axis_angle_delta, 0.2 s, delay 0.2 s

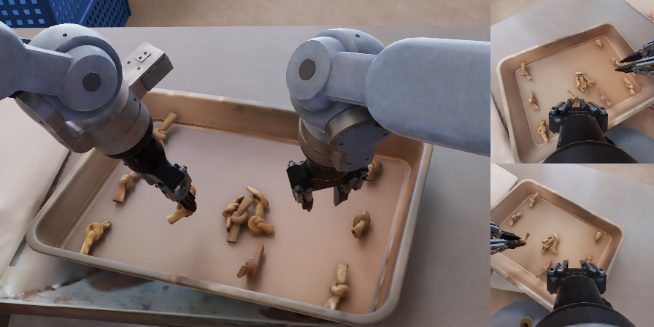R 570 -170 83, 35 9 -93, 29 -96 1, 34. L 576 14 75, 26 -19 -95, -62 -78 -1, 19. Camera 0 -198 705, 71 15 -69, 11 -99 -11

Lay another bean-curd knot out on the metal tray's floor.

right position: 0.8 7.5 -1.9; rotation: -0.10 0.30 0.95 17.4; gripper: 3.5
left position: -4.3 2.3 -2.4; rotation: 0.03 0.17 -0.98 3.7; gripper: 1.5
